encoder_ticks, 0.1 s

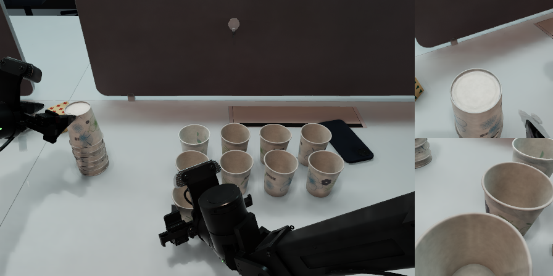R joints 48 109 54 32 20 6, 380 40 66, 81 41 -42, 46 -89 0, 66. L joints 12 97 74 -5 37 20, 500 305 188, 80 -43 -42, -48 -88 1, 81. Camera -34 11 583, 76 0 -65, 0 -100 0
2596,3283,2661,2407,2279,2117,66,2188,3153,2887,1993,2468,2277,81

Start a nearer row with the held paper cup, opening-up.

2597,3288,2659,2415,2281,2120,57,2181,3166,2894,2000,2461,2273,82
